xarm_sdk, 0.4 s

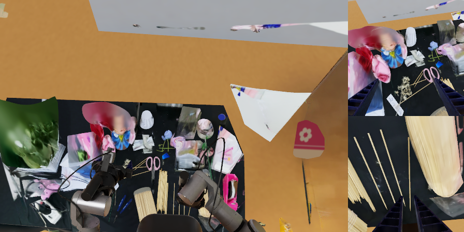R 291 -105 61, 1 1 -100, -20 -98 -1, 22. L 437 213 248, 81 -14 -58, -19 -98 -2, 103. Camera 47 -34 1371, 48 1 -88, 4 -100 1
right.set_servo_cartesian([290.9, -104.7, 61.2, -179.4, -0.2, -11.6])
right.set_gripper_position(182)
left.set_servo_cartesian([437.1, 213.4, 248.3, -177.9, -54.9, -12.4])
left.set_gripper_position(850)

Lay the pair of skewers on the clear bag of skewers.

right.set_servo_cartesian([296.7, -111.6, 19.7, -179.9, 0.4, -11.5])
right.set_gripper_position(134)
